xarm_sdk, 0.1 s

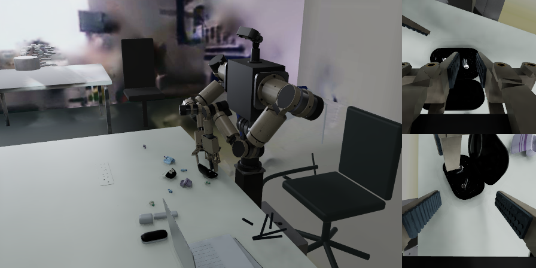R 277 29 42, 11 60 -79, 98 -17 0, 72. L 259 100 50, -16 -5 -99, -28 96 0, 24. Camera 904 1675 854, -32 -88 -34, -94 34 0
right.set_servo_cartesian([277.1, 29.0, 41.8, 179.9, -37.7, 80.1])
right.set_gripper_position(808)
left.set_servo_cartesian([259.3, 100.1, 49.8, -179.8, -9.8, -163.8])
left.set_gripper_position(267)

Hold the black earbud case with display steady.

right.set_servo_cartesian([277.1, 35.0, 27.0, 179.8, -37.7, 80.2])
right.set_gripper_position(786)
left.set_servo_cartesian([265.4, 106.3, 89.2, -179.8, -9.7, -163.8])
left.set_gripper_position(0)
